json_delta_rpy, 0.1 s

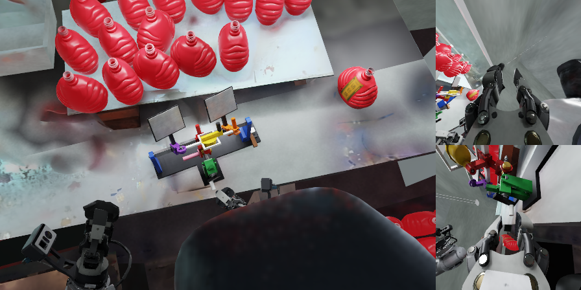R 340 -19 54, 82 57 -6, 10 -25 -96, 28. L 298 210 424, 69 -43 58, -63 4 78, 18. Camera 163 35 1042, 31 -8 -95, -26 -97 0

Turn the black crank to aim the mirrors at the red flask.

{"right": {"position": {"x": -4.3, "y": -3.1, "z": 0.3}, "grip": 0.24}, "left": {"grip": 0.16}}
